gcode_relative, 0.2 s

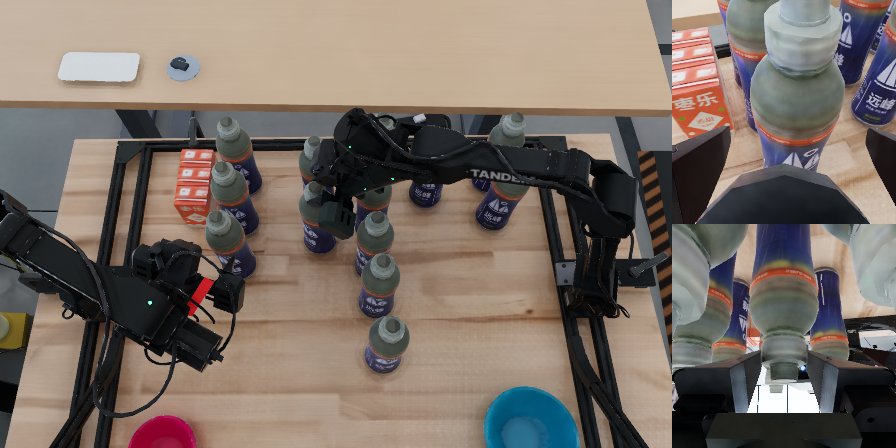R 142 47 217, 12 71 -69, -98 17 0, 39. L 43 229 177, 79 -29 -54, -35 -94 0, 76. Camera -293 4 1018, 42 1 -91, -1 -100 -1

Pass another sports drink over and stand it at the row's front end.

T1 G91 G1 X0.0 Y0.3 Z9.4 A-0.1 B-0.1 C0.0 S0.0
T2 G91 G1 X0.0 Y-0.3 Z10.3 A-0.2 B0.1 C0.0 S76.8
